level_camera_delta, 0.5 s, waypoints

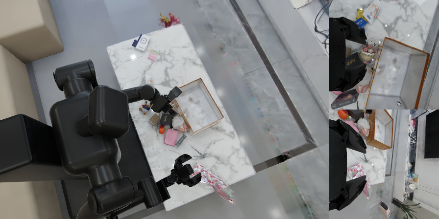R 177 1254 62, 70 61 37, 48 -2 -88, 82. L 36 1381 417, 22 95 21, 67 0 -74, 72. Camera 1457, 0 96 28, 100 0 0

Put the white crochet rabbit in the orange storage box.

L504531503500500500459
